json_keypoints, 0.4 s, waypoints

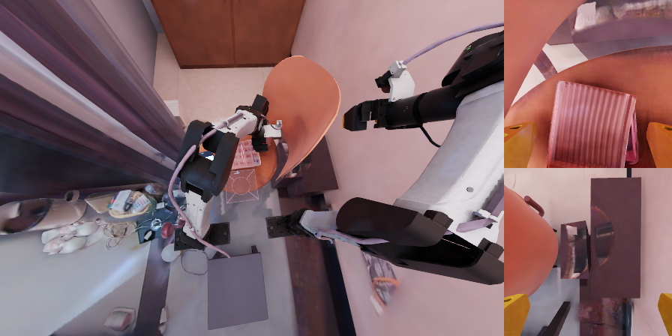R 278 -346 313, 46 1 -89, 1 -100 -1, 94. L 393 -116 32, 11 -44 -89, -99 6 -15, 81. Camera 63 15 631, 30 -9 -95, -11 -99 6
{"right": {"points": [222.6, -347.5, 419.2, 276.8, -288.9, 313.1, 278.3, -402.7, 312.0]}, "left": {"points": [380.1, -63.3, 139.2, 343.9, -112.7, 24.5, 443.1, -118.7, 39.8]}}

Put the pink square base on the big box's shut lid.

{"right": {"points": [222.5, -347.4, 419.4, 276.9, -288.8, 313.3, 278.4, -402.8, 312.3]}, "left": {"points": [382.8, -64.3, 113.6, 342.8, -112.7, -0.5, 443.5, -119.0, 12.1]}}
